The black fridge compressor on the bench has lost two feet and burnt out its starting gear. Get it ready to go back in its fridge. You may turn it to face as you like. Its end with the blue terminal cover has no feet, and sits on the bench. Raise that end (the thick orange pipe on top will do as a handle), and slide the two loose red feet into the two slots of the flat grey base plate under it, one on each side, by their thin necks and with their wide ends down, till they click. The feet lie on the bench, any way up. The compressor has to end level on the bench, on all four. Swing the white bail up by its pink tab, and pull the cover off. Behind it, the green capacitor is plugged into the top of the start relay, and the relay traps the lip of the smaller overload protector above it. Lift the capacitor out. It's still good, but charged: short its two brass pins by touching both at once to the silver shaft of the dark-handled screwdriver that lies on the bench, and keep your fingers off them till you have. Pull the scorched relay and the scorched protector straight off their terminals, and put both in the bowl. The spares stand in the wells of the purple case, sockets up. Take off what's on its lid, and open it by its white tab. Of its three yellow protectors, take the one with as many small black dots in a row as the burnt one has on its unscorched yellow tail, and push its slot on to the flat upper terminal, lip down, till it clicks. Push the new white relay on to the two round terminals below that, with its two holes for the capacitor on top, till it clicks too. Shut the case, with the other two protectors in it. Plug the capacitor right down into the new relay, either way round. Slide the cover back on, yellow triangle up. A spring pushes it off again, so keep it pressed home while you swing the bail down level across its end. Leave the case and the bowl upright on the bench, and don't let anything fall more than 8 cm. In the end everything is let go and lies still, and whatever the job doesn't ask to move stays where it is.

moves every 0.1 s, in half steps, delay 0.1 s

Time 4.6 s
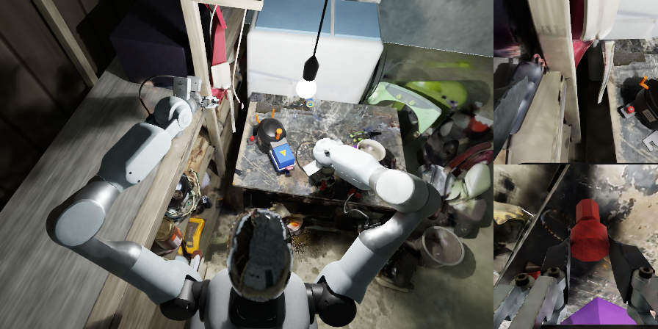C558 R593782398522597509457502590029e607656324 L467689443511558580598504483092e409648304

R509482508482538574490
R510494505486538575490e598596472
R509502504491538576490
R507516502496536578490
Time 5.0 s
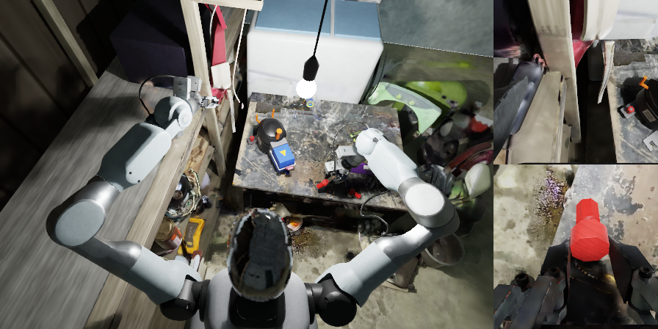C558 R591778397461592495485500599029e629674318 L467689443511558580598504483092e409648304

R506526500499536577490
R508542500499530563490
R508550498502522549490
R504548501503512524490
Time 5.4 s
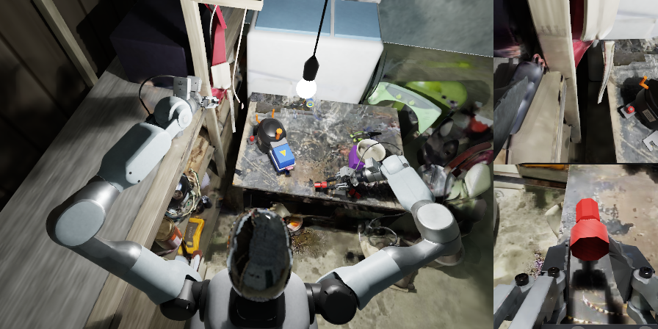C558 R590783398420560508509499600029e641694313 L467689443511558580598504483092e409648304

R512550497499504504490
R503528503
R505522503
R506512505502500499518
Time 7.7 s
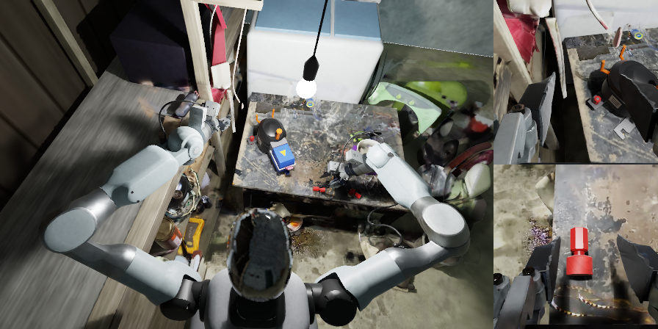C558 R586780399451587508513499599046e638682311 L487704431528551581594502466051e405653304

R476512495490496436500 L603600489514508498500e551494575
R479518493489496434500 L604600499516508499500
R480520497491496434500 L596600510516506499500
R482518497492498442500 L598600515516504499500
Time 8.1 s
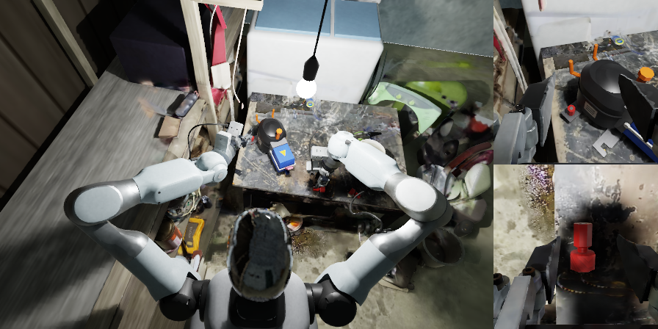C558 R582781399490600501512500599046e621667322 L505719430533540585593505462050e413653317

R484518496492498450500 L597598520518502499500
R494512500496498472500 L596594522518502497500
R498508499497498490500e443480512 L593592525518500497500
R506502498e456476500 L576576524516500497500
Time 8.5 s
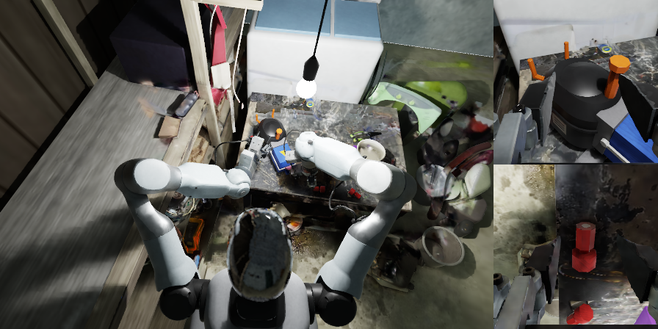C558 R579784399524597497511500599046e599661335 L526738434535527590592509462050e435659340

R507498502 L562564520512500499500e550590567
R505500503 L529532514506498500500e507564540
L508514506
L499494504
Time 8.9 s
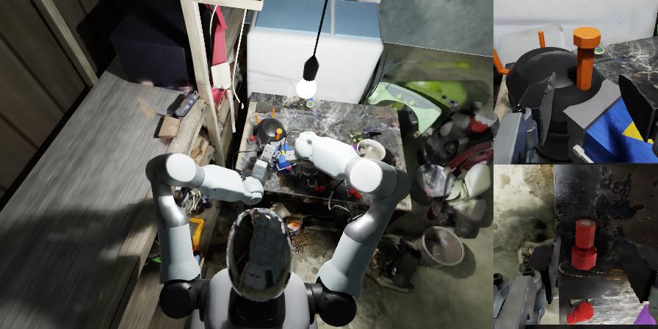C558 R580785399525597497511501599046e594658335 L538751438535519592592511463050e448674353

hold
hold
hold
hold
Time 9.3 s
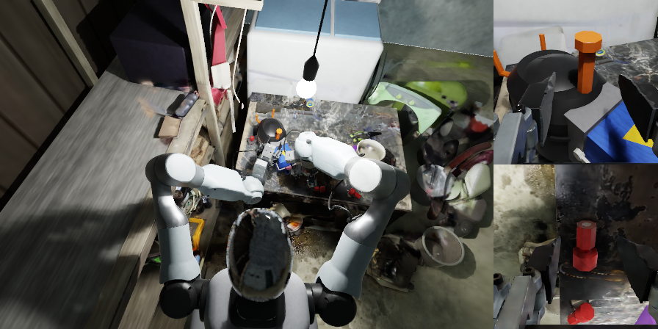C558 R580785399525597496511501599046e594658335 L538750438535519592592511463050e448674354

hold
R516520499501502502500 L514502527
R530540497501504502500 L526504555
R530552489e498514513 L528504561e495556524
R518550491e484510517 L522504554e484562525
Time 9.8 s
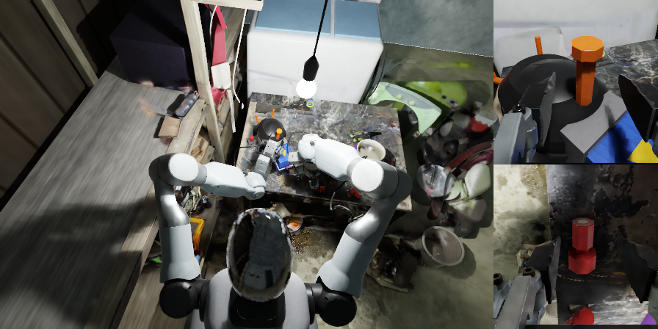C558 R583789399524597497513500599046e596660336 L542751444535519592592512462050e449677355

R511530495499500498463 L509506537501498498460
R505514494499500498463 L506500521501500498460
R499504496499500498472 L506500507499500498460e489522505
R499502496500500500490e490496501 L504502501500500500478e489518505
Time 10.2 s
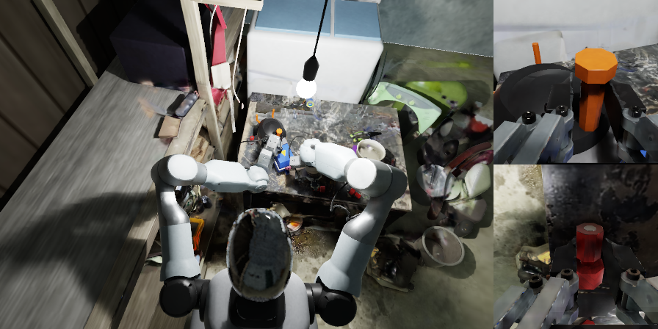C558 R585794399524597497513500599019e594661338 L544752451535518592592511463019e447685358

R499502498500500500490 L498502501500500500486
R501502498498500501490 L498500501500500500486
R501502496 L500500500500500500485
hold
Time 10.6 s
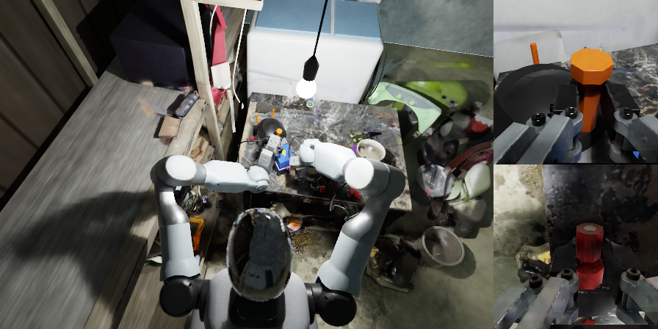C558 R585795398524597497513500599020e592660337 L544752451535518592592511463016e446686359

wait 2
R499474496 L499496502
R498444494 L499492502
R489438470516510512490 L497486505498500499490
R480450437528518523490 L496480509495498497490e470512498
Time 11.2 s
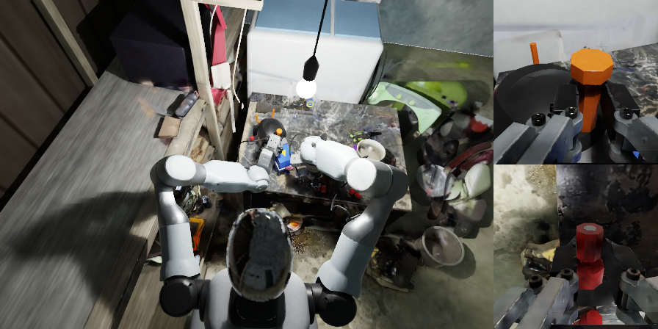C558 R584788397522597498515499599020e595657332 L544752451535519592592511462016e445687358

R466472397531524535490e608454361 L494474514493498496490e466516497
R452482391534526540490e612478347 L492470521493498492490
R450490421534528540490 L489466528493498492490
R438492458538528543490 L488466531493498492490
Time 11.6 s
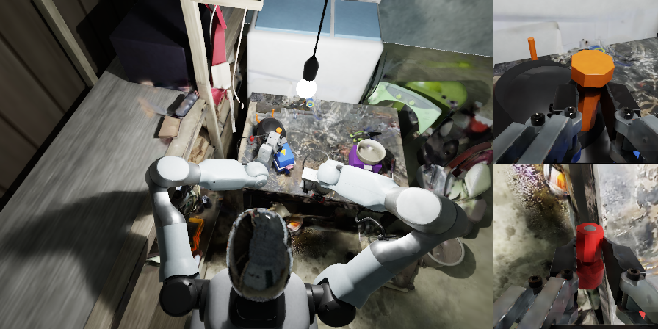C558 R578782382500598521536481591020e616651308 L544751452536525590592507461016e441688358

R431490499539528543490e569542436 L486466531493498492490
R423492520538530543490e545542475 L486466531494496493490
R428492546536530539490 L488468531494496493490
R422496556535528542490 L487470529494498493490e480508497
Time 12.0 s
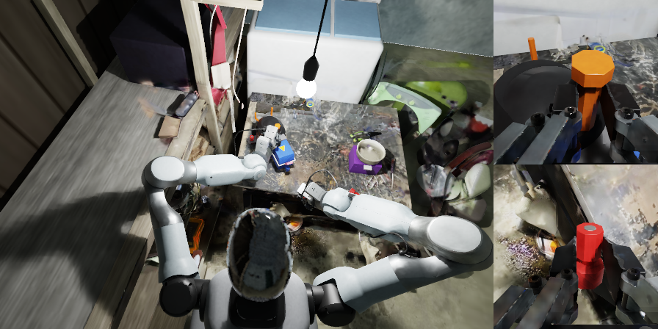C558 R564780384479583551562471573020e631661297 L542749455537531588592501461016e438688357

R418494569537528541490 L488472524496498495490e483510499
R418498576537530541490 L490472522500496494490
R415500579535528542490e470592640 L492474517503496495490
R414502583537528541490e445604649 L494476514
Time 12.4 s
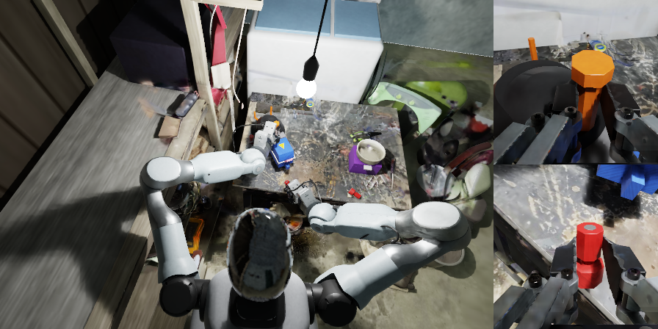C558 R548777400472556578584476548020e633678315 L541748457537534586592498461016e436690357

R415500589537528541490 L494476514
R412504586537528541490 L494476514
R433516580527520530490 L494476514
R449532569513512517490e458608548 L495480510
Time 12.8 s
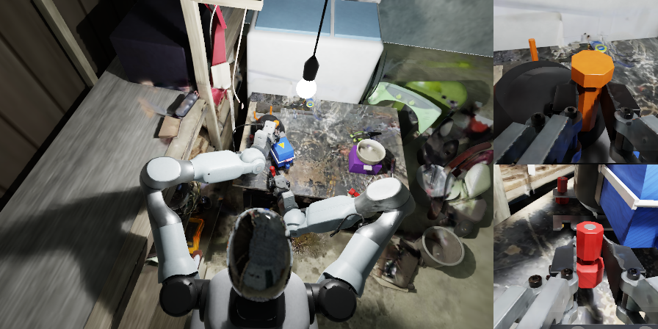C558 R532776417477525594597493525020e618699342 L541748458537534586592498461016e436690357

R480530566508508506490e490590515 L496482507
R488536558 L498484507
R495520535 L499484504e494508500
R498502515e502514499 L499488504e494508500
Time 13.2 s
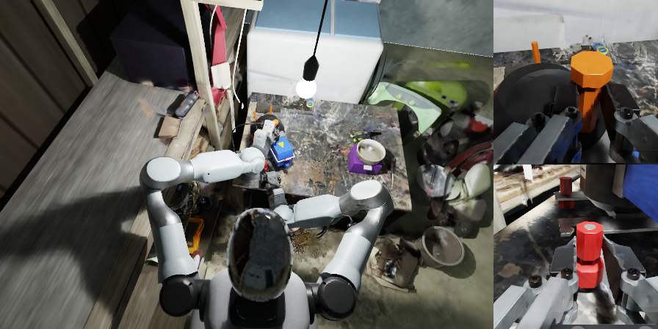C558 R527784427480520596598497521020e613714348 L540747459536534587593497462016e435690357

R498494507e507508496 L502490501
R502496506 L504490501
R501494504 L504490501
R501494504 L504492501
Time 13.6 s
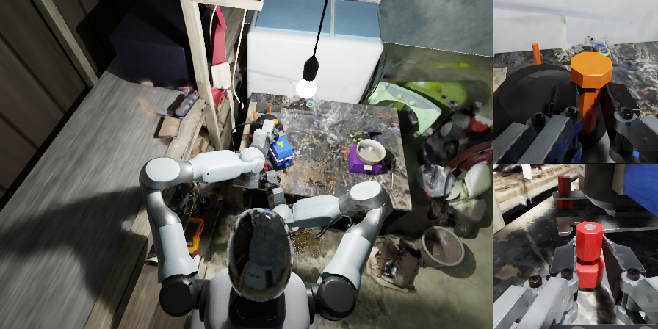C558 R527784428480520596598497521020e613716348 L540747459536533587593497463016e435691357

R499496504 L504492501
R499496504 L504492499
L504492499
L504492499
L504494499
L504494499
L504494499
L504494499
L504494499
R495500510 L504494499
R487500520496502499490 L504494499
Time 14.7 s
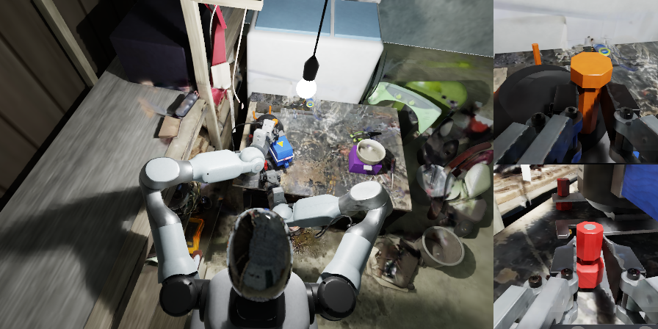C558 R527783429480520596598497521020e613716347 L540747459536533587593498463016e435691357

R485500527 L504494499
R483496528e496516501 L504494499
R491502526e498520501 L504494499
R495506524 L504494499
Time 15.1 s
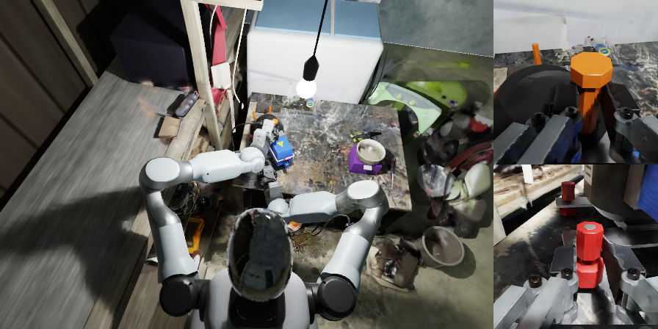C558 R523783434481521596598497521020e610717349 L540747459536533587593498463016e435691357

R495504524 L504494499
R491504526 L504494499
R491504526 L504494499
R490504524 L506494498
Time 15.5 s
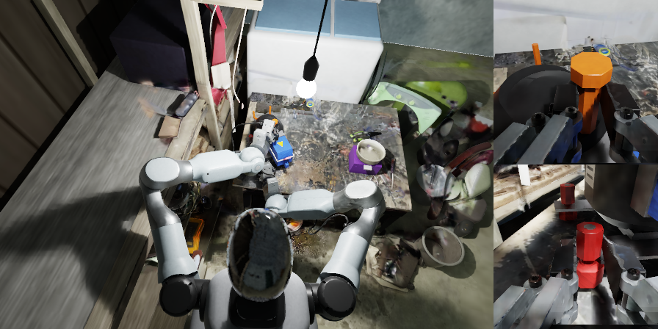C558 R522784439481521596598497520020e609718350 L540747459536533587593498463016e435691357

R494504514 L506494498
R499502504 L506494498
L509494495
L511494495
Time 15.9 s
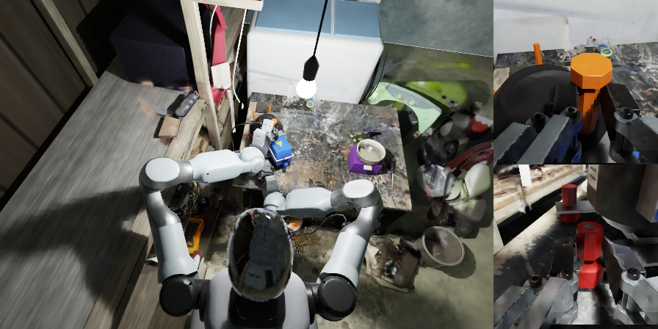C558 R520784441481521596598497520020e607719351 L539747460535533588593498463016e434691357

L509494495
L509494495
L511494495
L511494495
L509494495
L509494495
L511494495
L511494495
L509494495
R499502504 L509494495
R498502509 L511494495
R500502506 L511494495
L511494495
L511494495
L511494495
L511494495
L511494495
L511494495
L511494495
L513494494
L512494492
L510494493
L511494495
L513494494
R501498498498500501517 L512494492
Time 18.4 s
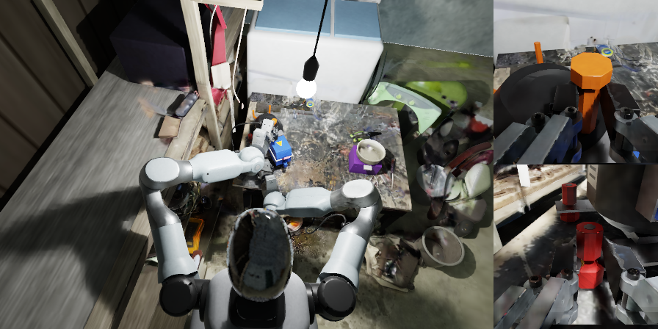C558 R520784442481522596598497520020e607719351 L539747460535533588593498464016e434691357

R501498496498500501517 L512494492
R500498494500500500514 L513494494
R495498491500498500506 L511494495
R506490457 L511494495
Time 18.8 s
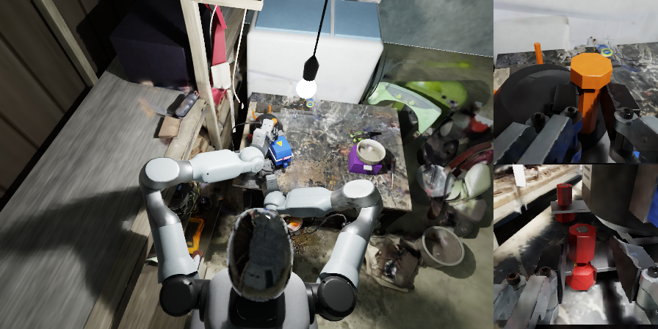C558 R522784442482522596598497519035e608718350 L539747460535533588593498464016e434691357

R519482422 L510494493
R526478388 L511494495
R530474373496496499500 L511494495
R539478374484480488510e599452419 L511494495
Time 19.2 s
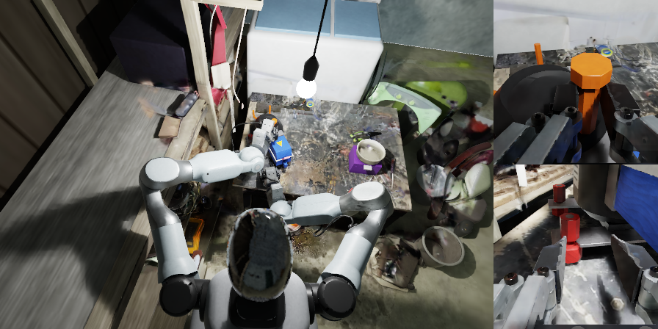C558 R528780428483521596598496519036e617714344 L539747460535533588593498463016e434691357

R547480380474464476510e627424376 L511494495
R558484419465454464508 L511494495
R547490447456444456500 L511494495
R555480476460444455500 L511494495
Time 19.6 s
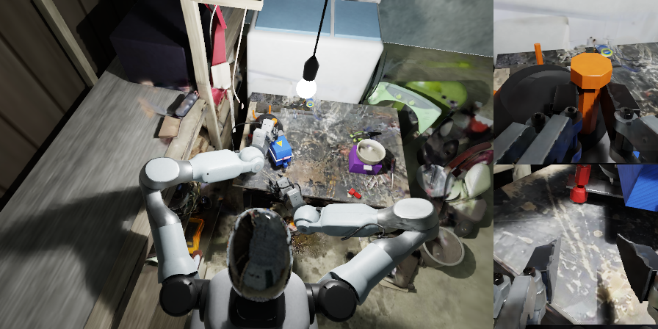C558 R536780407464549579585483549045e636699323 L539747460535533588593498463016e434691357

R560484483462446455500 L511494495
R565488487463446452500 L511494495
R563490488465444450500 L511494495
R566492489469440449500 L511494495
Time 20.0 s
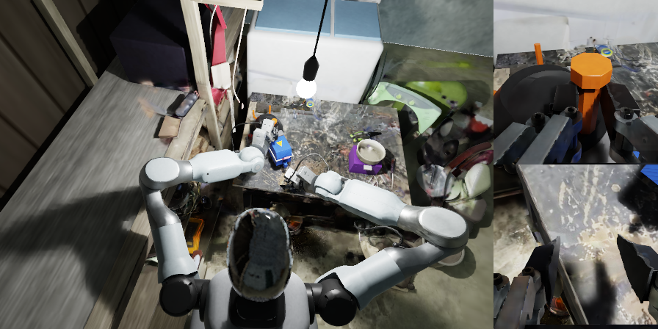C558 R546779401458578546554480582046e640684310 L539747460535533588593498463016e434691357

R568494489472438448500e395392555 L511494495
R573498485480436445500e394406550 L511494495
R576500482488434445500 L511494495
R571504478496430449500 L511494495
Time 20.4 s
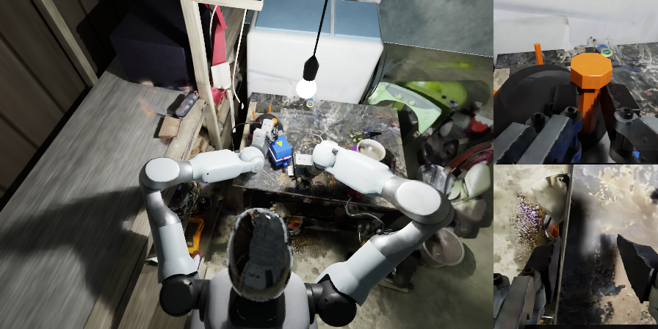C558 R561779397483598511497488599046e620663320 L539747460535533588593498463016e434691357

R569504474503426453500 L511494495
R568504468511424459500 L511494495
R569506464512422463500 L511494495
R569510457514420469500 L511494495
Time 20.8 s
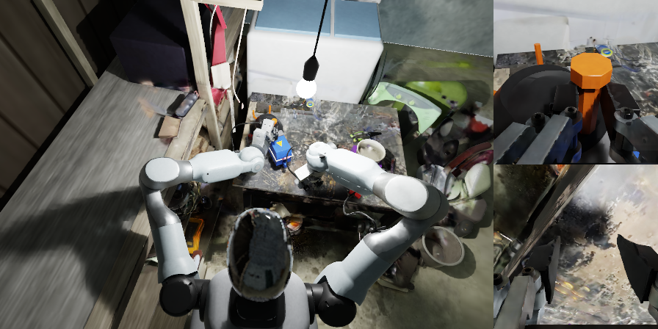C558 R576779394510598517442492581046e612655318 L539747460535533588593498463016e434691357

R571512459515420473500 L511494495
R574514454513420482500e588520400 L511494495
R575514456511418488500e611548378 L511494495
R580518458510418497500 L511494495
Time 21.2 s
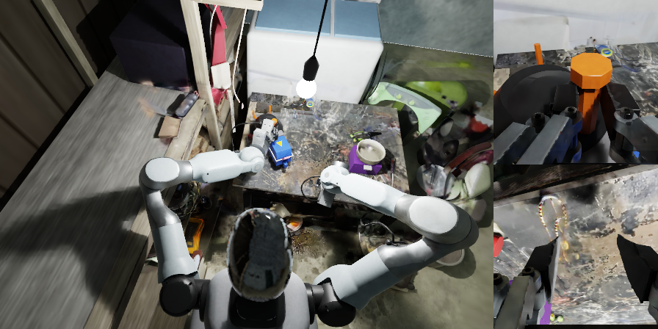C558 R590779391514592536408499539046e621654305 L539747460535533588593498463016e434691357

R583516462508416500500 L511494495
R597518468504412501500e566570381 L511494495
R612520470500404500500e528530430 L511494495
R643526469493400496500e509514487 L511494495
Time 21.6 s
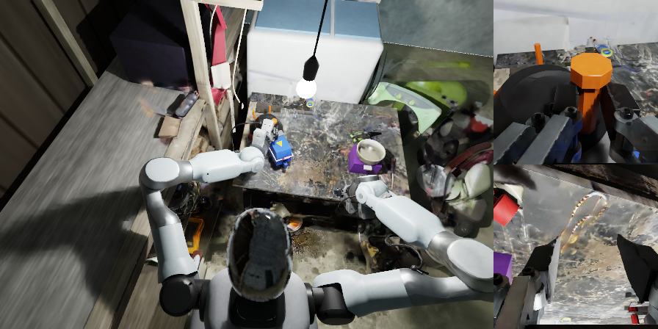C558 R606780387490588546403500478046e639667281 L539747460535533588593498463016e434691357

R671534465487394491500e508518535 L511494495
R673538465482406489500 L511494495
R668542462479422485500e504526578 L511494495
R616526475486458487500e503522553 L511494495
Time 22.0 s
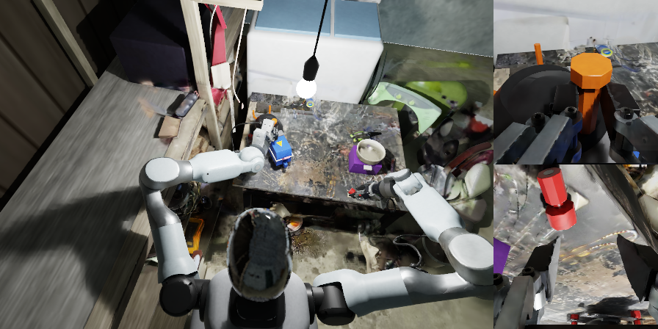C558 R627784386469590532430501429046e640669284 L539747460535533588593498463016e434691357

R546506501496494495500 L511494495
R494500502 L511494495
R491502498 L511494495
R493500498 L511494495
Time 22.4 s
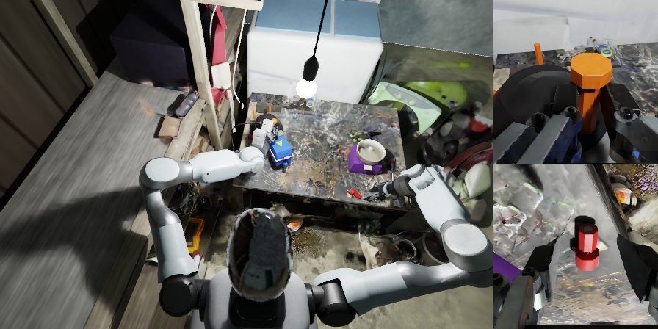C558 R638786384470592525437501422046e641672290 L539747460535533588593498463016e434691357

R493500498 L511494495
R493500498 L511494495
R496500499 L511494495
L511494495
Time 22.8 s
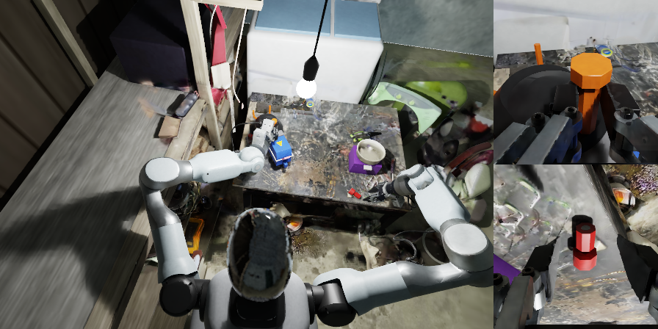C558 R637786384470592525438500422046e641672290 L539747460535533588593498463016e434691357

L511494495
L509494495
L509494495
L511494495
R485518513 L511494495
R470534527 L511494495
R473546520 L509494495
R481548512 L509494495
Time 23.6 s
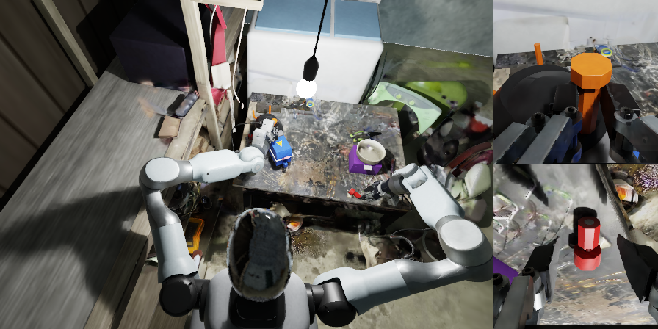C558 R634789387469592525438501422046e640673293 L539747460535533588593498463016e434691357

R489532505500498500463 L511494495
R494514502501498502463 L511494495
R501504502500500500472 L509494495
R504504499500502500490 L509494495
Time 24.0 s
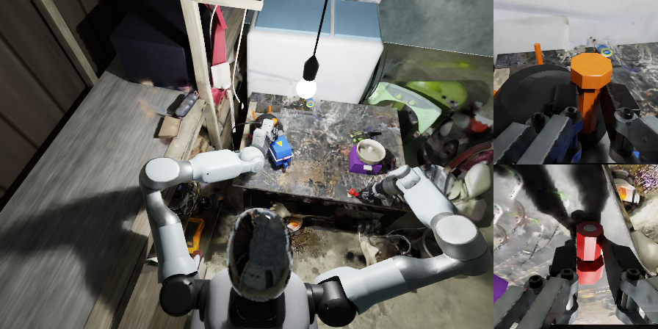C558 R631795389469592525439501421019e641675297 L539747460535533588593498463016e434691357

R504504499500502500490 L511494495
R504504499500500500490 L511494495
R503502497 L511494495
R501502498 L509494495
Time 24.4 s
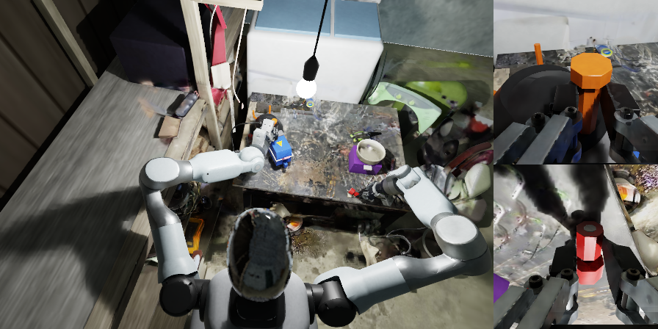C558 R631795389469592525439501421019e641675297 L539747460535533588593498463016e434691357

R501502498 L509494495
L511494495
L511494495
L509494495
L509494495
L511494495
L511494495
R500474500 L509494495
R498444501500502500490 L509494495
R469442542505516503490 L511494495
R441460575508530506490 L511494495
R415484589510548507490 L509494495
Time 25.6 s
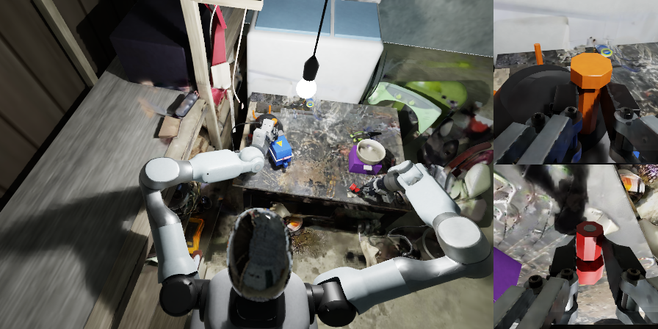C558 R629787393470591529431500428020e640673296 L539747460535533588593498463016e434691357

R406494598510562507490 L509494495
R395498584506572507490e482496547 L511494495
R399496577503580503490e458478572 L511494495
R406494563496584501490 L509494495
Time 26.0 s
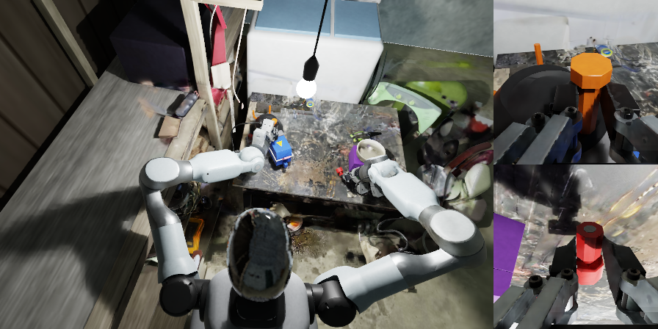C558 R616787410483588545407500463020e639674300 L539747460535533588593498463016e434691357

R410494555490590501490e405462619 L509494495
R416494549481596506490e389468628 L511494495
R418492547476600509490e378482631 L511494495
R421490544472602518490e387504620 L509494495
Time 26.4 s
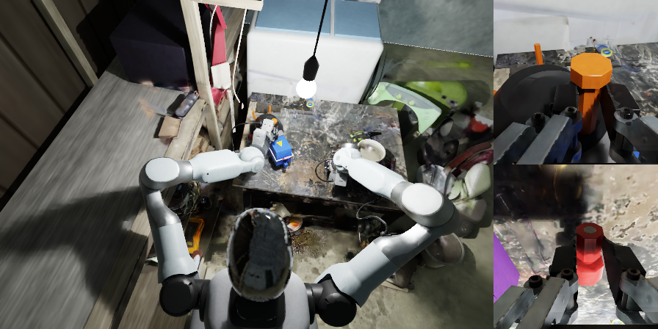C558 R601786421509591540404498527020e623668321 L539747460535533588593498463016e434691357

R419486544470600525490e400526608 L509494495
R427484544471596536490e429546587 L511494495
R439480547476586540490 L511494495
R459480545486576546490 L509494495
